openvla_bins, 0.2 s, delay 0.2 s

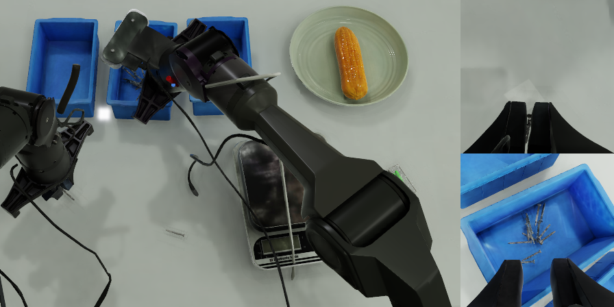R -109 -114 890, -37 -4 93, 50 -85 16, 19. L -245 46 878, -4 42 91, 57 -74 37, 2. Camera 856, 4 -42 -91

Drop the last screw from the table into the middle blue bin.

139 170 126 106 143 113 52 128 128 128 128 128 128 0
